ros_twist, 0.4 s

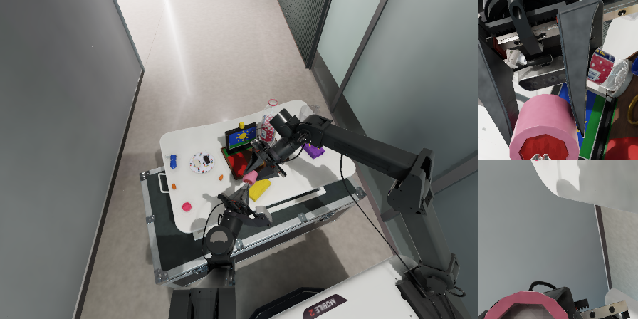R 425 60 152, -14 85 -50, -42 -51 -75, 38. L 396 88 150, 73 -68 4, -27 -35 -90, 0. Camera 142 209 709, 52 -20 -83, -37 -93 0

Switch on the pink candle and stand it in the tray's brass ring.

right_twist: {linear: {x: 0.000, y: 0.000, z: 0.000}, angular: {x: 0.00, y: 0.00, z: 0.00}}
right_gripper: {position: 0.000}
left_twist: {linear: {x: 0.017, y: -0.016, z: 0.002}, angular: {x: 0.00, y: 0.00, z: 0.00}}
left_gripper: {position: 0.000}
